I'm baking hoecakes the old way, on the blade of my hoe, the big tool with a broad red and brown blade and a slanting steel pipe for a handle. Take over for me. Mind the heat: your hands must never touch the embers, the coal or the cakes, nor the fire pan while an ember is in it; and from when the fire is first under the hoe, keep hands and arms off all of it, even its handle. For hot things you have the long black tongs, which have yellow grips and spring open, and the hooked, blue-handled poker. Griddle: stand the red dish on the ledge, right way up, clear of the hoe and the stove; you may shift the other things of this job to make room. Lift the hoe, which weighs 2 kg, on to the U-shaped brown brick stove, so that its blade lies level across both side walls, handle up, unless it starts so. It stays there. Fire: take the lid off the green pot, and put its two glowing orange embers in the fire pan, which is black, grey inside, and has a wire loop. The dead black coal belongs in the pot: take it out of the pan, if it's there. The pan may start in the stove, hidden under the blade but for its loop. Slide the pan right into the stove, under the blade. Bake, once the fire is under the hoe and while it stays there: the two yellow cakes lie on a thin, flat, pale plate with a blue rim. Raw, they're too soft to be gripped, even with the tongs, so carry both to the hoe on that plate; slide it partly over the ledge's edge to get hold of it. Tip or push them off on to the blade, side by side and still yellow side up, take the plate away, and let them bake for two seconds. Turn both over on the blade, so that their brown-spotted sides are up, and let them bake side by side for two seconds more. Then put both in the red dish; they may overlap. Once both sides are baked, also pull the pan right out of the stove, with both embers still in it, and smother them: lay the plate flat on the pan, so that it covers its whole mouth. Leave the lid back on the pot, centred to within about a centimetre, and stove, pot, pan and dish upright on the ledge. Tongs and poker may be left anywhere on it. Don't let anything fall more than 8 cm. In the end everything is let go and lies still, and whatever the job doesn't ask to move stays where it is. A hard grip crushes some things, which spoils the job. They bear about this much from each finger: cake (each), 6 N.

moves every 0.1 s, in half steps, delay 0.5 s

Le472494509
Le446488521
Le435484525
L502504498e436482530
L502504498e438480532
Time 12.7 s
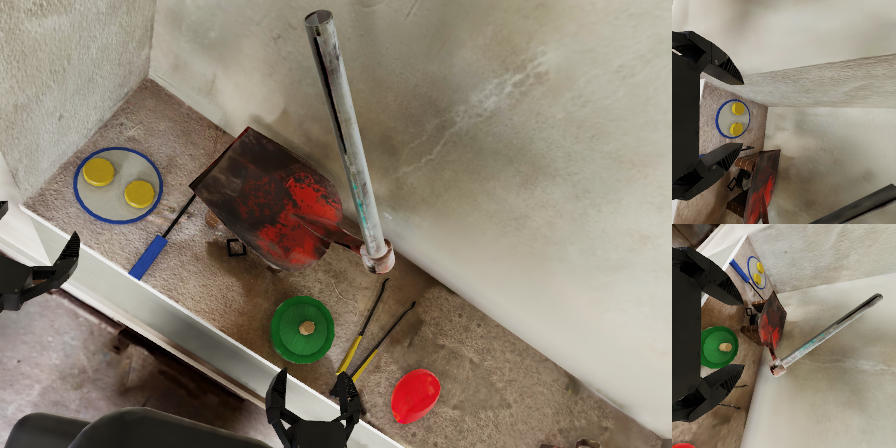C561 R574704268505525597600501495095e568654131 L472704318533526591594499466095e425683180

L500504498e439478534
L500504498e443476537
L502504498e445476539
L503504496e448474542
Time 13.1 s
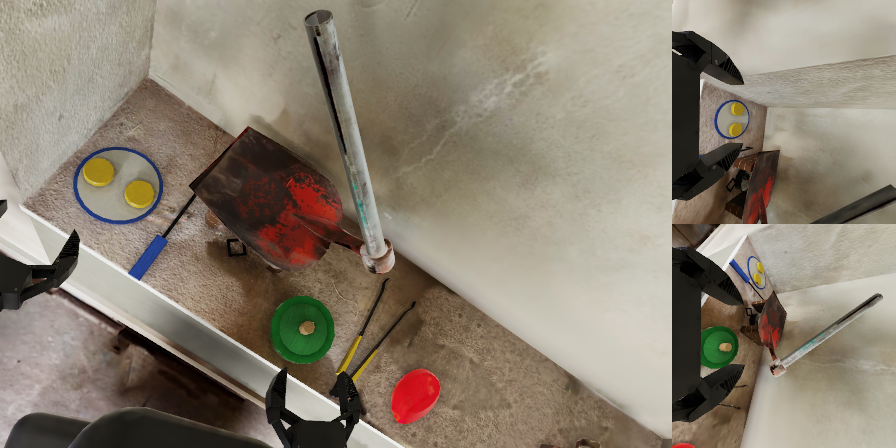C561 R574704268505525597600501495095e568654131 L472704318533526591594499466095e416681184

L503504496e450472544
L500506498e453472547
L500506498e457472549
Le461470552
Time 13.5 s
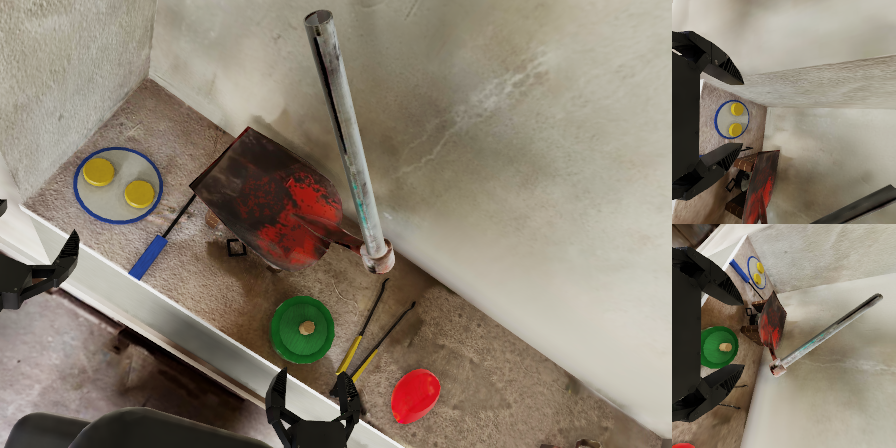C561 R574704268505525597600501495095e568654131 L472704318533526591594499466095e403676192

Le462470554
Le466470557
Le470470558
Le473470560
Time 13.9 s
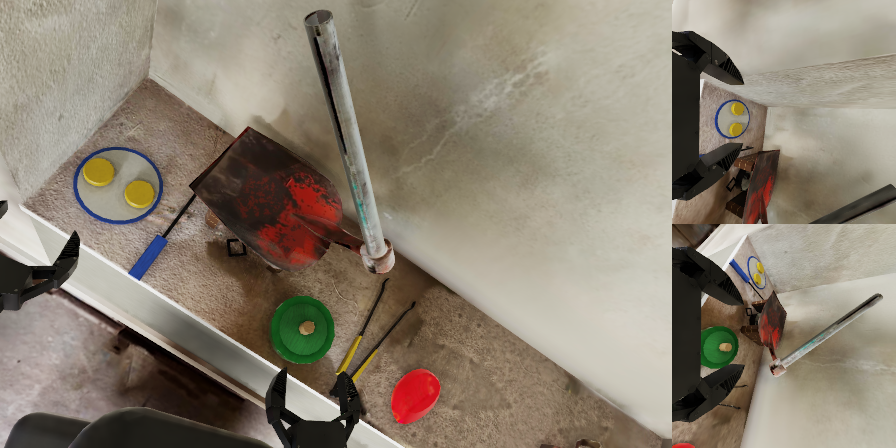C561 R574704268505525597600501495095e568654131 L472704318533526591594499466095e393670201

Le477468561
Le481468562
Le485468564
Le489468565
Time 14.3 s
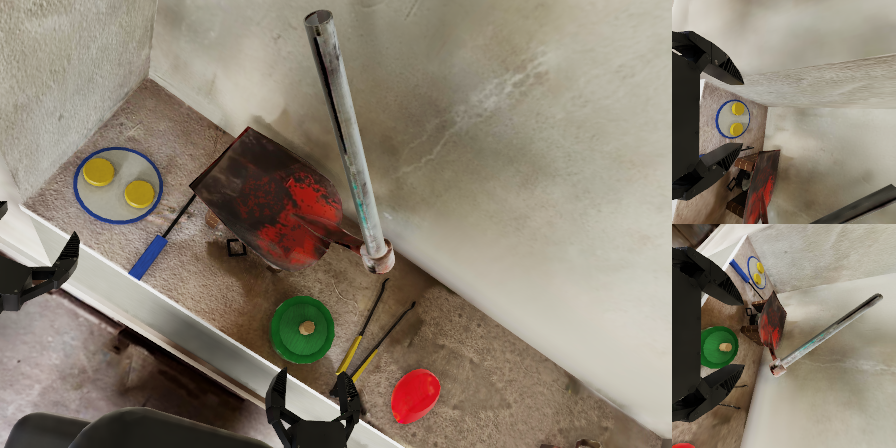C561 R574704268505525597600501495095e568654131 L472704318533526591594499466095e386664212

Le493470564
Le497470564
Le501470567
Le504474562
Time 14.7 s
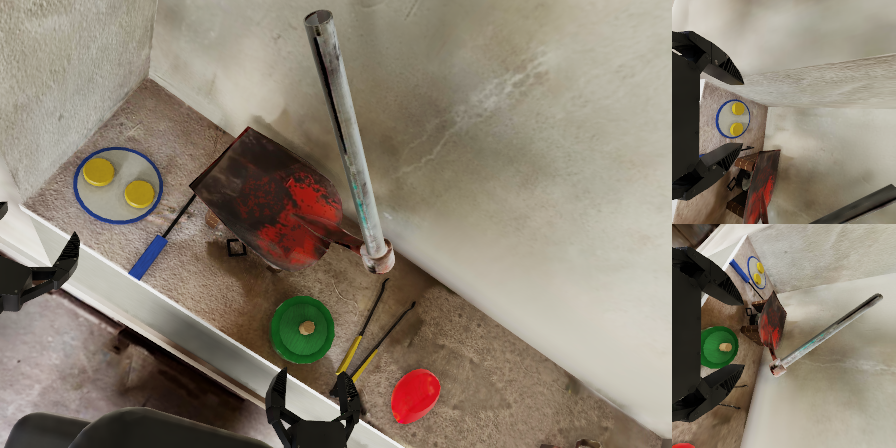C561 R574704268505525597600501495095e568654131 L472704318533526591594499466095e381658225

L501498504e506478550
L501496506e507482542
L499496504e507484540
L499496506e508482538
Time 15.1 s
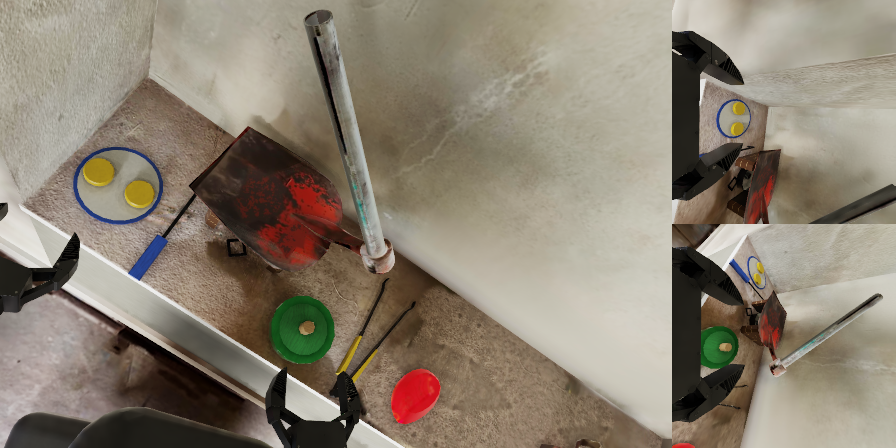C561 R574704268505525597600501495094e568654131 L472705317533526591594498466095e380651238

L499496506
L501496504
hold
hold
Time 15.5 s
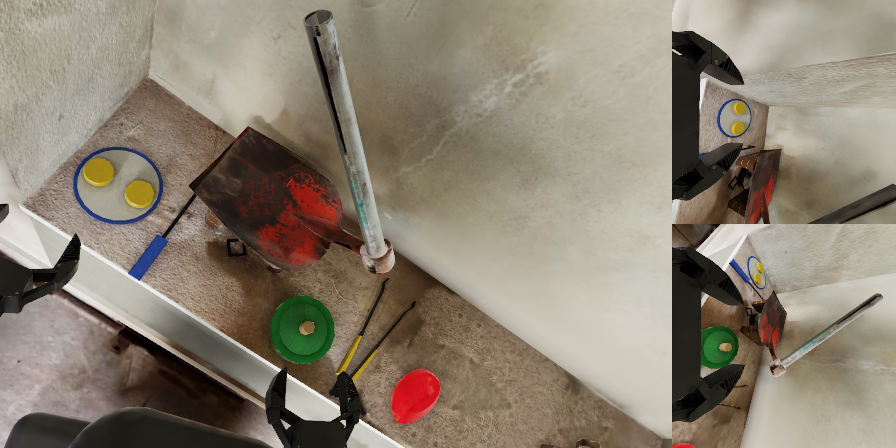C561 R574704268505525597600501495094e568654131 L472705317533527590594498466095e381647247

hold
R529512497500508500500
R556524493500516500500
R554522495500516500500e534506506
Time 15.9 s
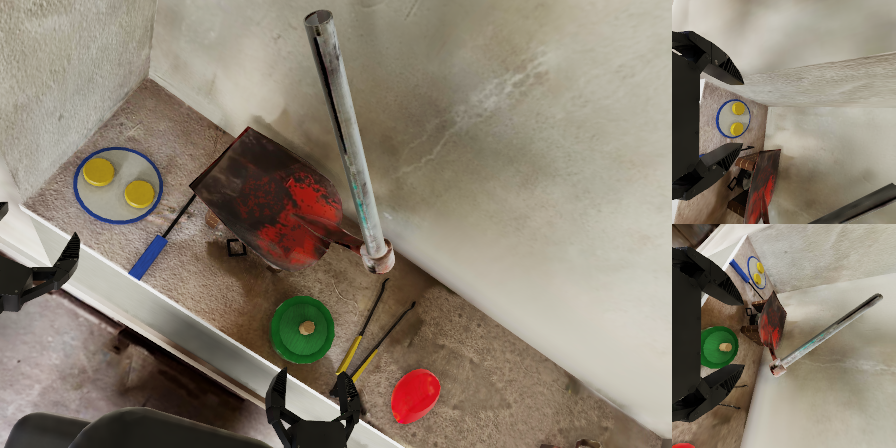C561 R574704268505525597600501495094e568654131 L472704318533526591594499466095e382645251

R554522495500516500500e545506508 L507514515495498503492
R556526495498516500500 L513526531491496505492
R566530493498520500500 L518524538491496507484
R547518496500514498500e519510507 L514514527495496505484
R550520494500514498500e529508509 L519516534495496505484
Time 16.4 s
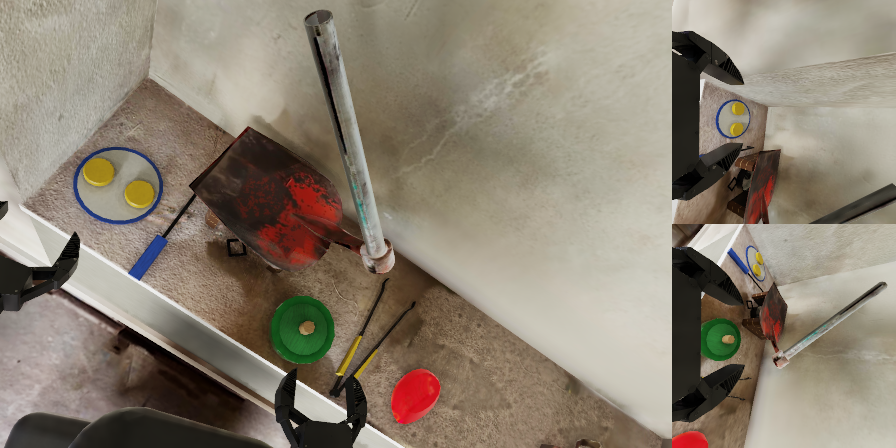C561 R581706267511525596599502488094e568656131 L472704318533526591594499466095e382646252

R558526496500514500500 L520534546488494508484
R568530493498518500500 L525532555488494508484
R549518496500514500500 L518518540493496505487
R547518496500514500500e516514511 L518518540491496507484
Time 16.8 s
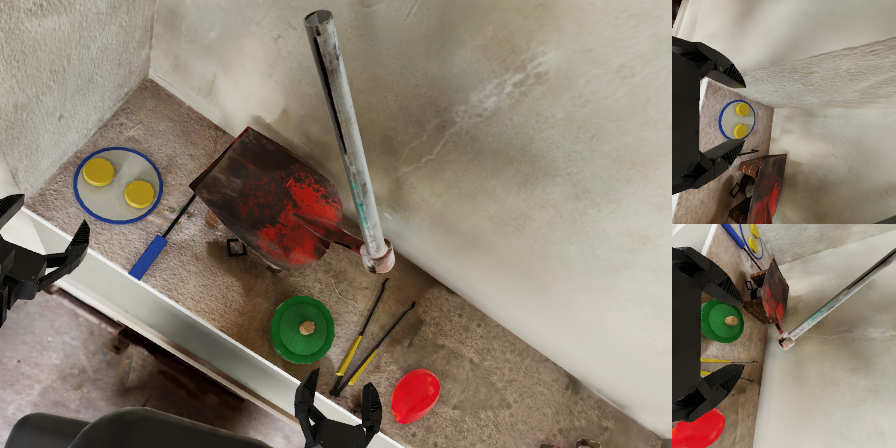C561 R593711266523526594597501476094e572658133 L474709323530533590595500469084e385648256

R560524492500518500500e520518514 L520532548486494508484
R566528493498518498500 L529528558488494508484
R547520496498514498500 L517520542493496507490
R547518496500514500500 L517518542493496507484
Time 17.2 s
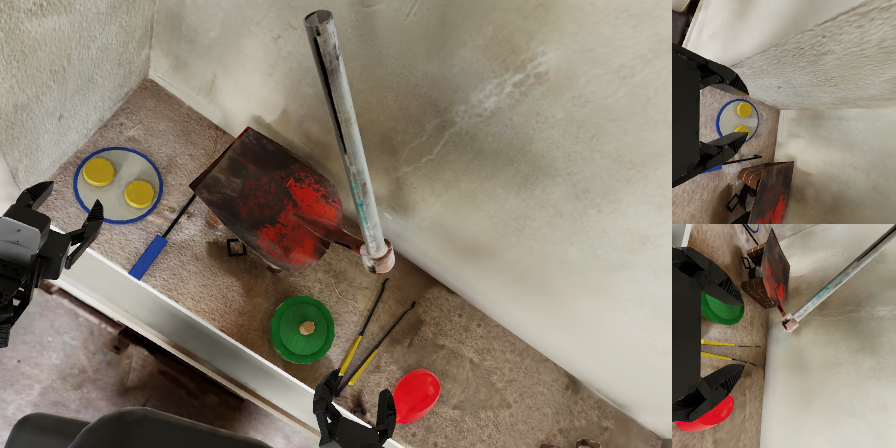C561 R604716265533526591594501466094e575661135 L478716331524542588596502472063e390652263

R560526494500518502500e513522517 L520530548486494508484
R572528492500520500500e519524521 L528528560486494508485
R547516498500512498500 L517516543491496505492
R547518496500514498500 L517516542491496505484
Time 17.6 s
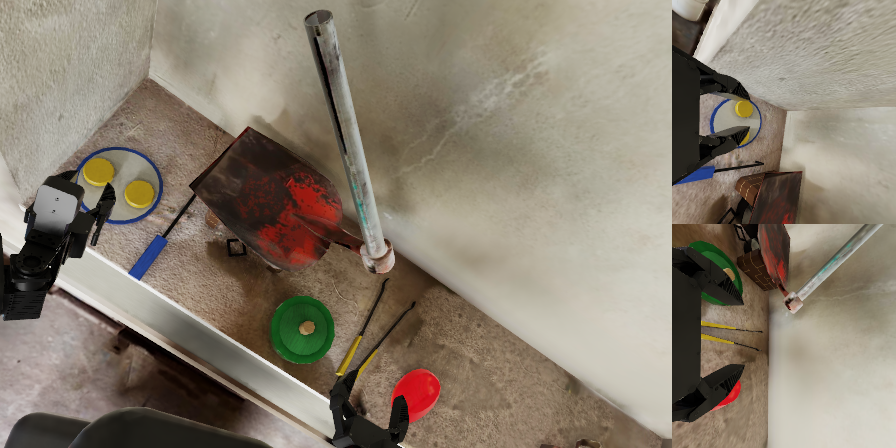C561 R615720264543527586589501455094e577665137 L482723339519551584597505476045e396655270

R560524494500518500500 L522530548486496508484
R570528492500520500500e514526525 L528528560484496509487
R550518494500514500500e517516517 L517516545491496507494
R547518498498514500500 L518514546491496505491
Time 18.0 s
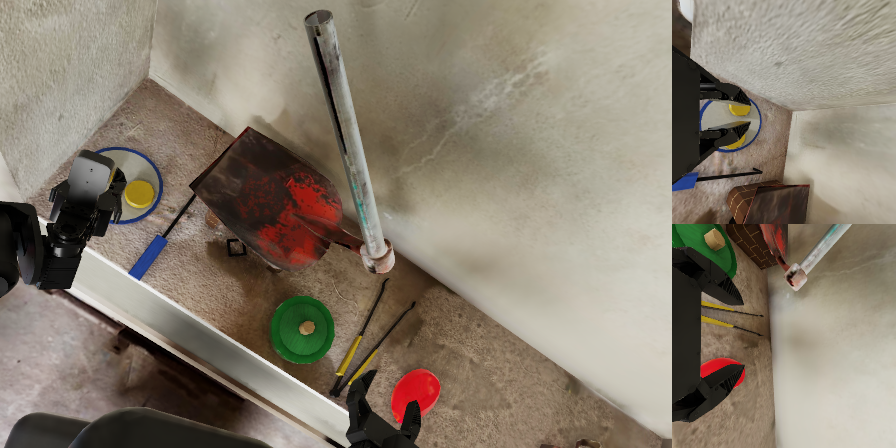C561 R626725262553527580583501445094e578669140 L487729348513560579597508479027e404657277

R556524495498516500500 L520528546485496507492
R560524494500516498500 L523520553487496506494
R550520492500516500500 L517516545491496505500
R539516495500512500500 L510516536491496505500
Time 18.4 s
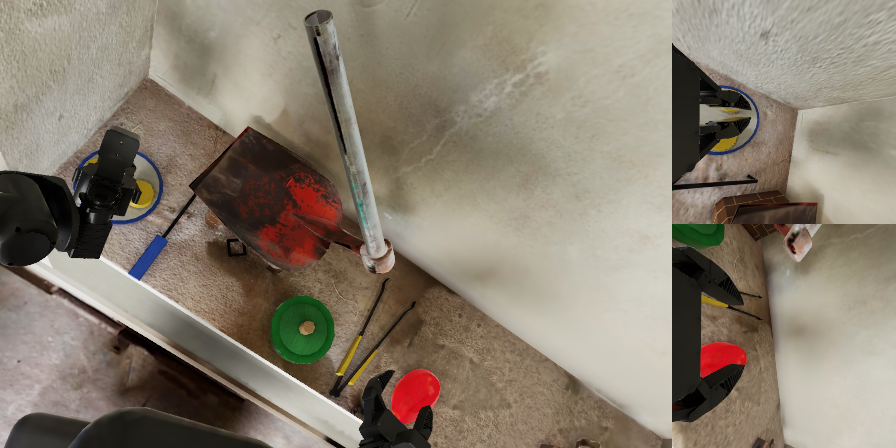C561 R638730261562527573576501435094e579674144 L491735356507568573597511480011e414658284

R533512498500510500500e518508515 L509512528491496505500
R527510497500508500500e518506513 L508506526495498503500
R518506501500504500500 L509506520496498501500
R516508499500504500500 L506508515
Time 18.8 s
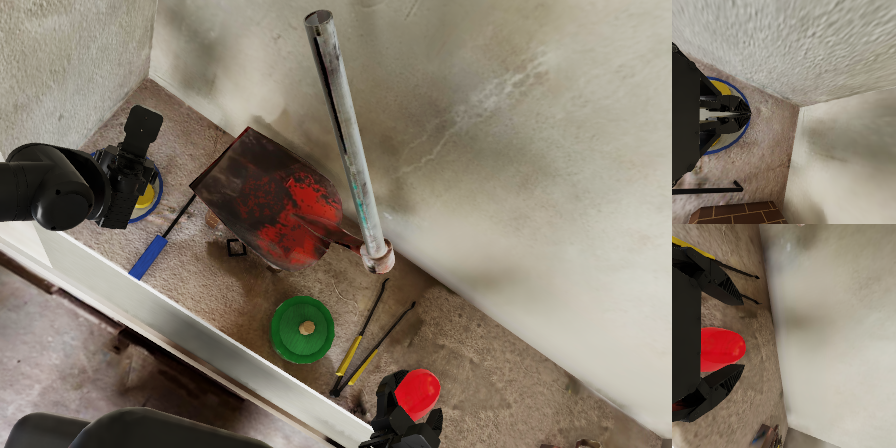C561 R648734260570527566569500427094e581678149 L495740365502575566597513482000e424658289

R516506499500506500500 L506506513498500502500
R516506499 L504506511495500503500
R514506498500504500500 L506504511
R515506496 L504504513498498502500
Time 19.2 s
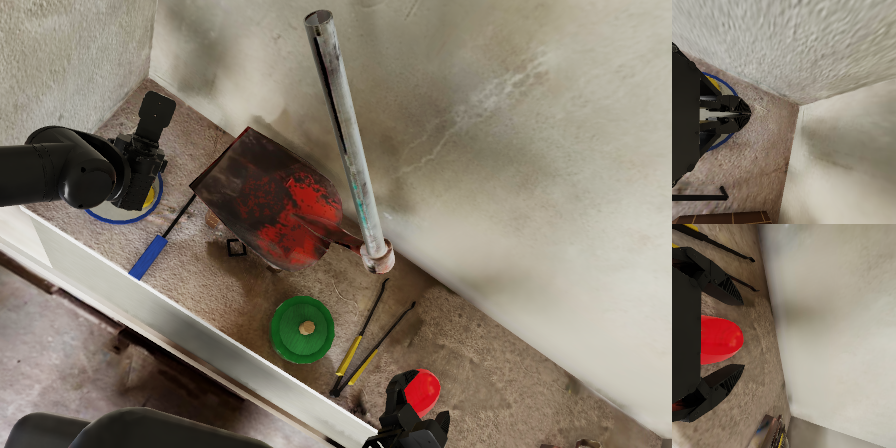C561 R654737259574528561564500423094e582680152 L497743370499579562597515483000e432657292

R509504497 L501504506
R504502499
hold
hold
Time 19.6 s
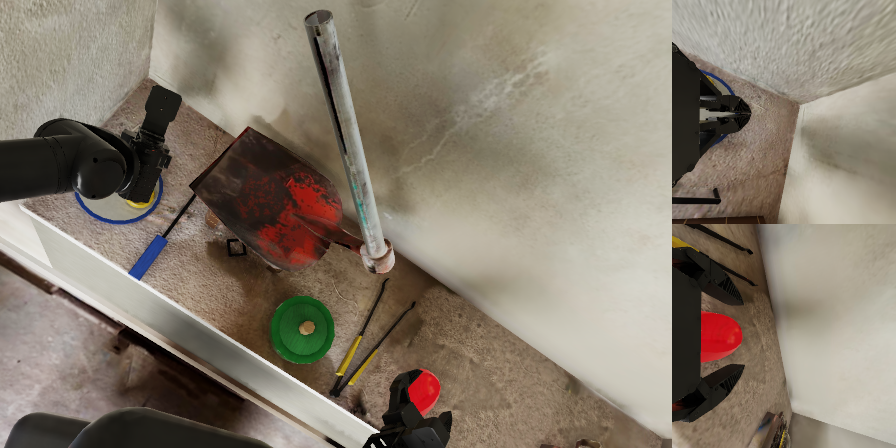C561 R657738259576528559562500421094e583682153 L499744372497580560597516483000e436657293

R503516505500506500500
R505534507500510500500
R501528506
R500524502
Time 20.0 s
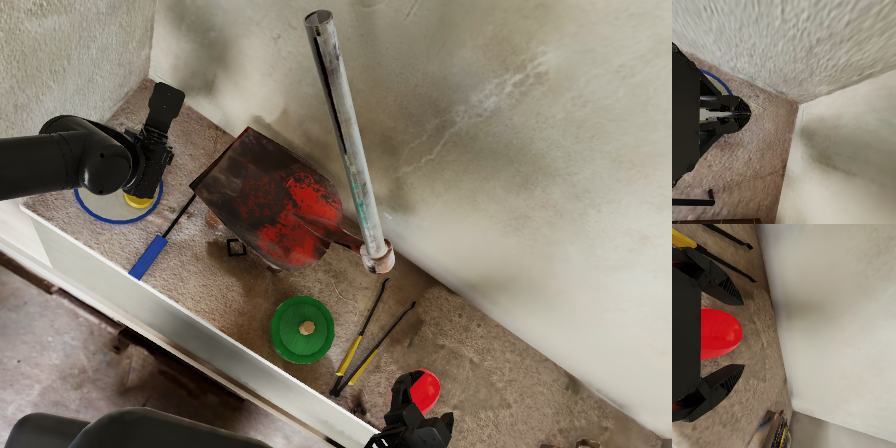C561 R658739258576528559561500421094e583683154 L499744373496581559597517484000e438657294

R502524502500502500500
R500522502e512506512
R498516502e514502511
R500516502
R498518502
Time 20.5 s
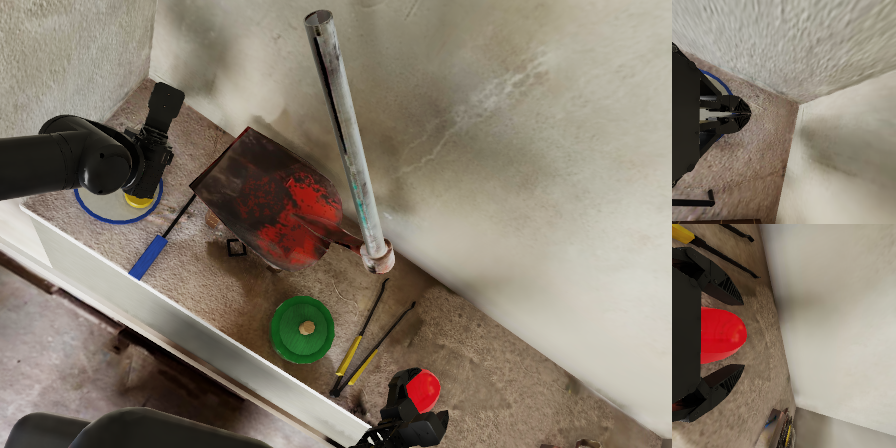C561 R659743259579528555558500418094e582686158 L499744373496581559597517484000e438657294

R500516502
R498516500
R498516500
R498512502e511502508
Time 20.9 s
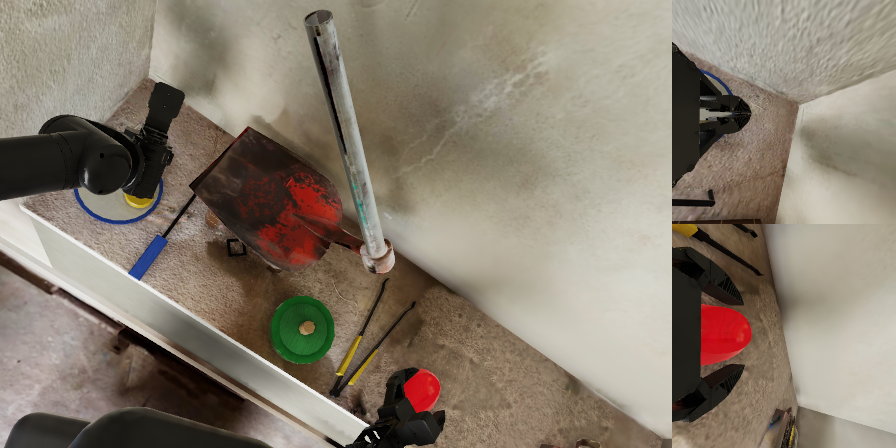C561 R660747259579528555557500418094e582687160 L499744373496581559597517484000e438657294

R498506502500500500492e511498504
R500502502500500500492
R498502500500500500484
R500500500500500500484
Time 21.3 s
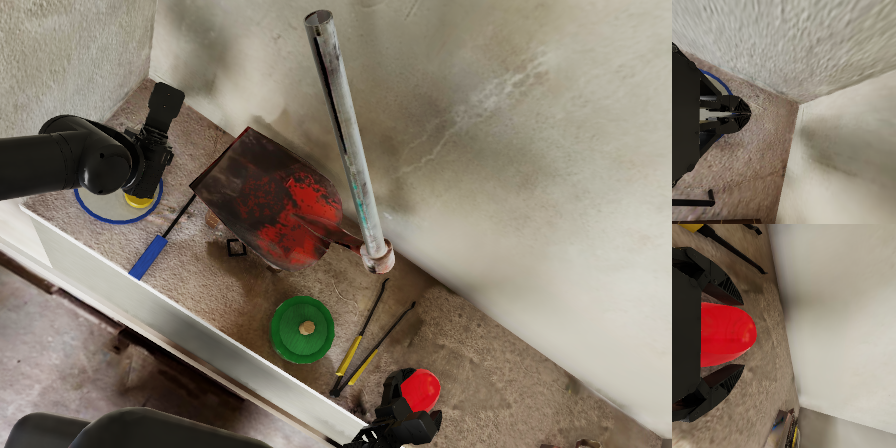C561 R660750259579528555557500418094e582688162 L499744373496581559597517484000e438657294

R500500500500500500484
R498500500500500500492
R498500500500500500492
R500500500500500500492
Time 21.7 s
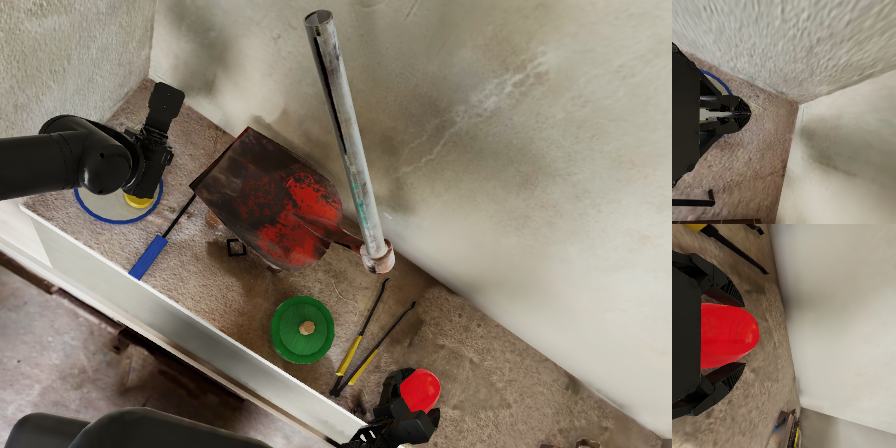C561 R660751260579528555557500418090e583688163 L499744373496581559597517484000e438657294

hold
hold
hold
hold
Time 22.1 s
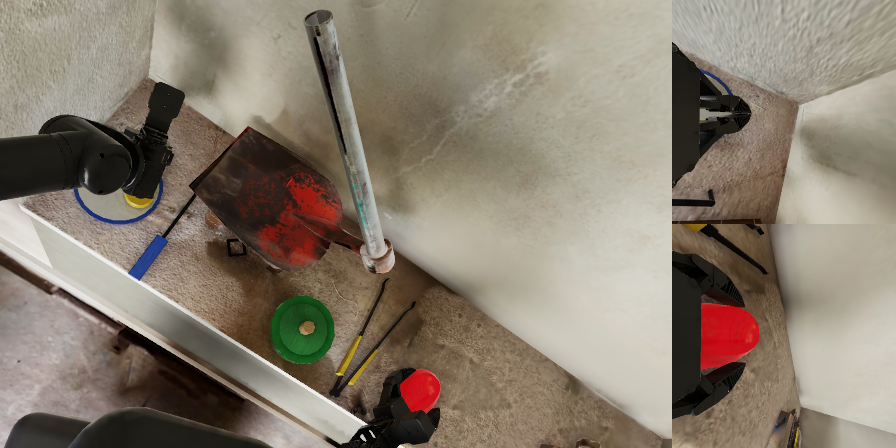C561 R660751260579528555557500418090e583688162 L499744373496581559597517484000e438657294

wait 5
R500486500
R500472500
R496446501500496498490
R494430501502490498490
R486440502505478497490
R477458502505468493490
R474472500505464493490
R476476500505464495490
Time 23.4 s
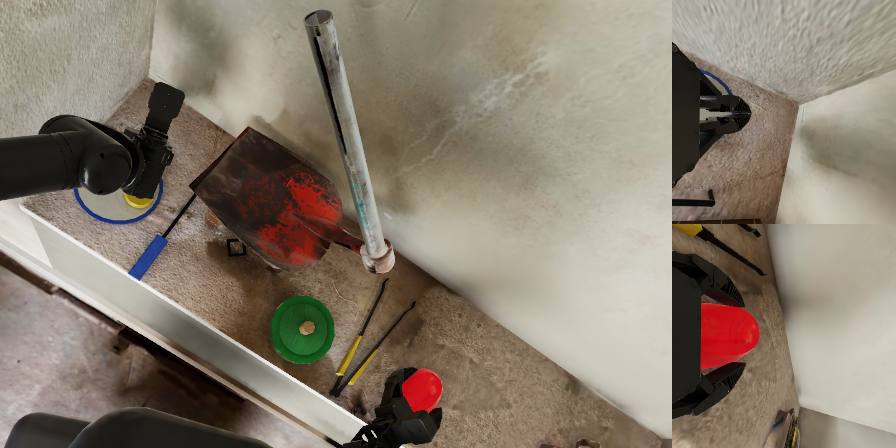C561 R659748260579528555557500418090e584686160 L499744373496581559597517484000e438657294

R480480497503468494490
R480482497503470494490
R486488498503480496490
R494492497501488496490
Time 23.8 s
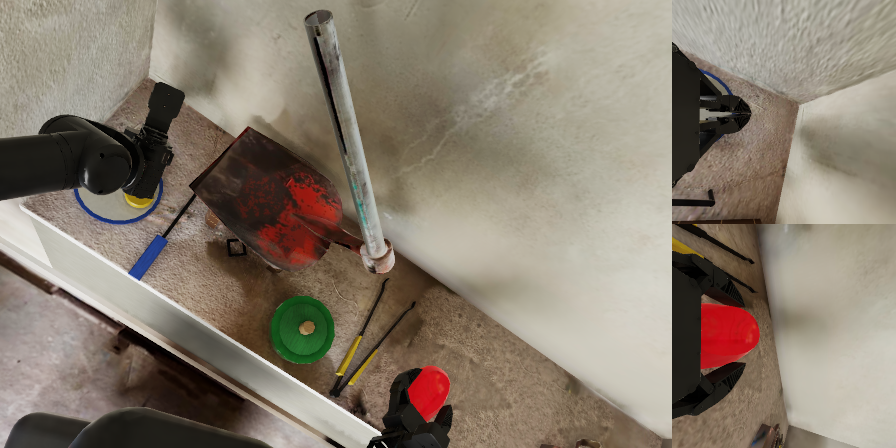C561 R655737261568523569571502429090e589679153 L499744373496581559597517484000e438657294

R496496499500492498490
hold
hold
hold
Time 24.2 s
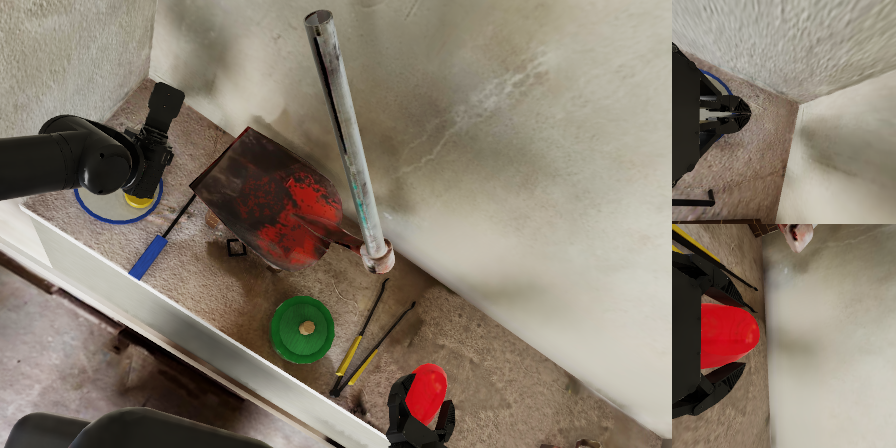C561 R650732262551518584585501448090e592673149 L499744373496581559597517484000e438657294

hold
L501522506
L502542513498502500500
L497542504
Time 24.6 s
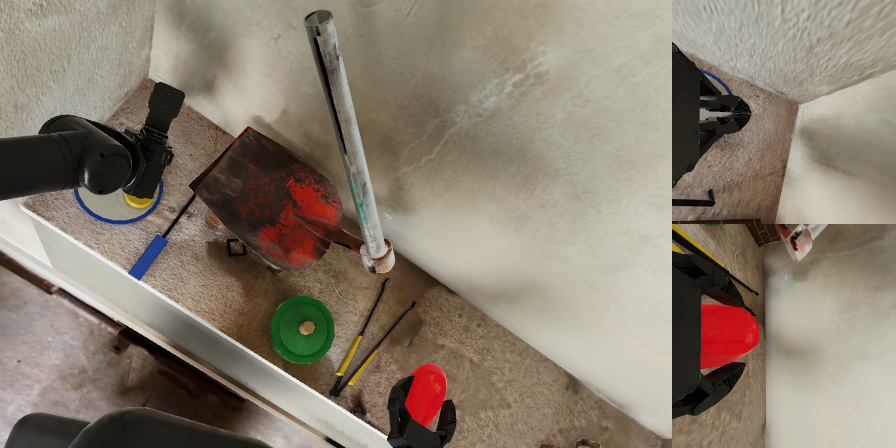C561 R649732261548517586588500452090e593672149 L499744373496581559597517484000e439658294

L492532499
L496522497
L497518495
L494512489
L490510478
L487510469
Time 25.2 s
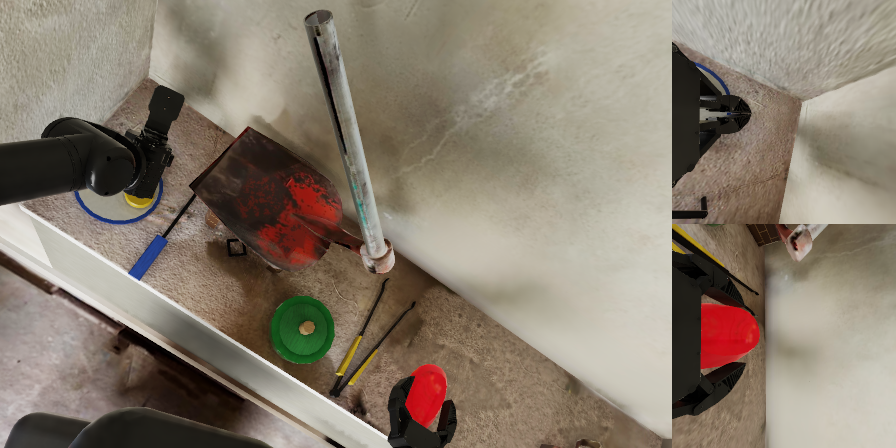C561 R649732261548517586588500452090e593672149 L500750375497581558597516483000e442659293

L487510467
R500500500478492462490 L489510468
R500500500457486421490 L489510468
R504500499451484410490 L487510467
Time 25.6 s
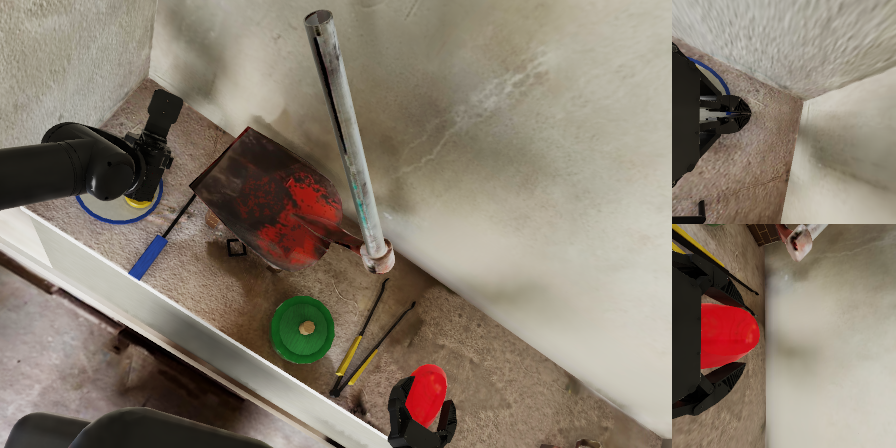C561 R649732261548517586588500452090e593672149 L499752374497581559597516483000e442660293

R500498500450482412490 L487510467
R500494502450480412490 L488510465
R498494502453480411490 L490510466
R498496502453482411490e525478506 L489510468
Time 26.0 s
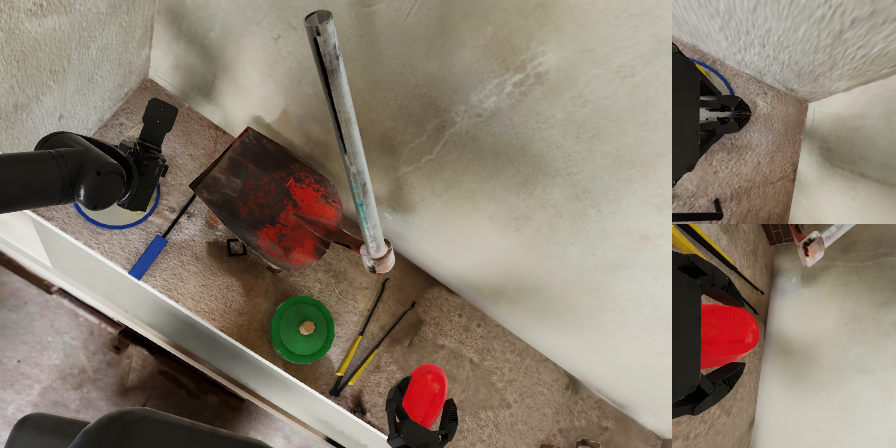C561 R649732261548517586587477456090e596670149 L498752370497581559597516483000e437661292

R493500503452482413490e525484510 L487510467
R491498503452482413490 L488510465
R491500503450482412490 L488510465
R489502502450482414490 L488512465
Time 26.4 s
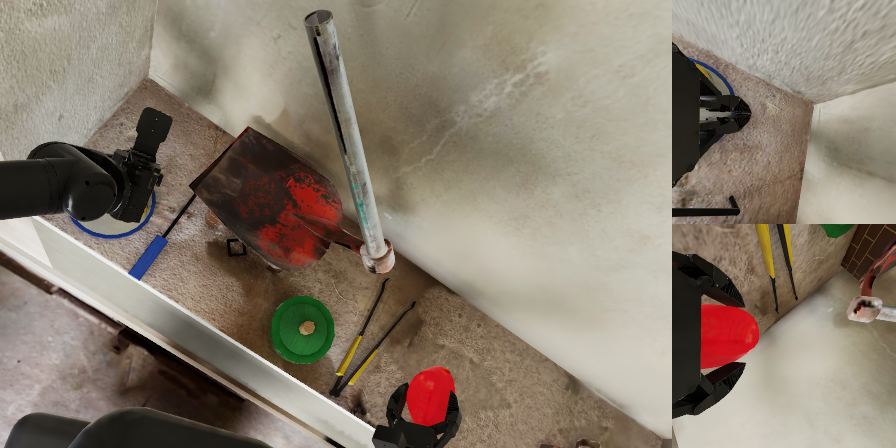C561 R650732261548518586553416488090e604663149 L496752365497581559597516483000e433661290

R491502505452482415490 L486512465
R494506501450480412490 L486514463
R494506499451480410490 L486514463
R496506497453482417490 L484514461
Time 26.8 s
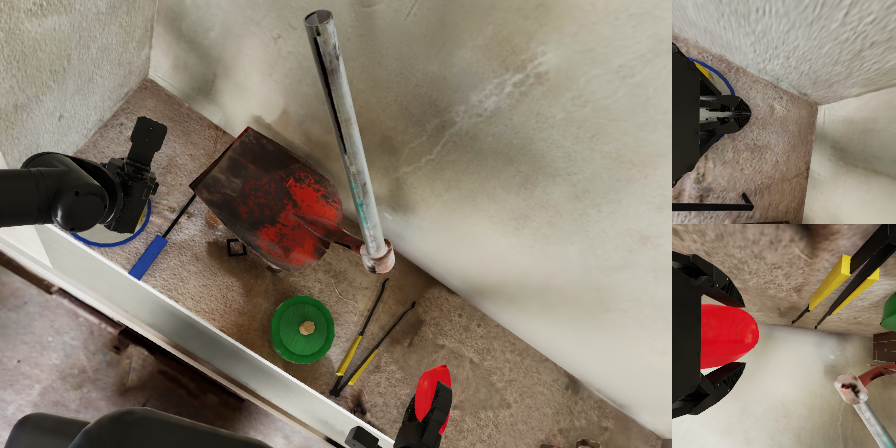C561 R651731261548517586487404526090e611659153 L495752360497580559597516483000e429662289

R500502498469488444490 L487516469
R502500498467486435490 L489516472
R500526500477490457490 L487516467
R508548501494498485490 L486516463
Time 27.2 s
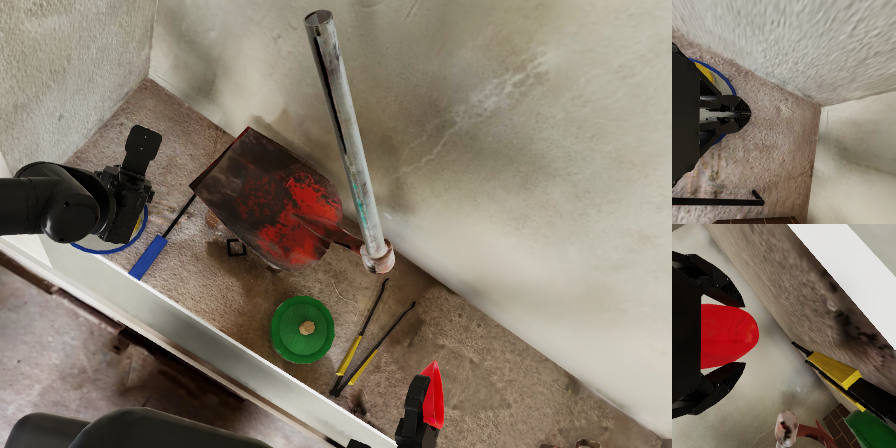C561 R650731262548518586431447549090e620657163 L493751356497580560597515483000e426662288

R500556502 L489518472
R498554502 L492518478
R500536500 L493488485498500502514
R496524497 L494458487498500502506
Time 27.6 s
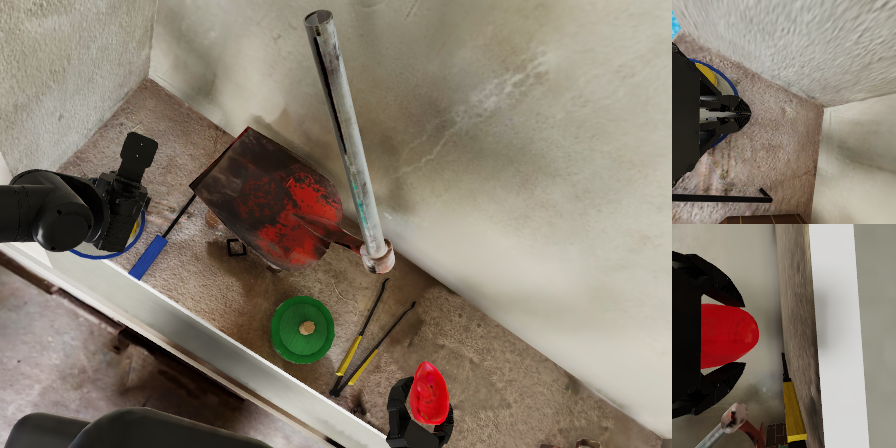C561 R649733261547518586413496549090e623657168 L492751353498580560597515483000e423662286

R496512497 L498450500
R493510495 L507440493507510493500
R489512492 L509440473510520490505
R489512494 L509454473508518491506
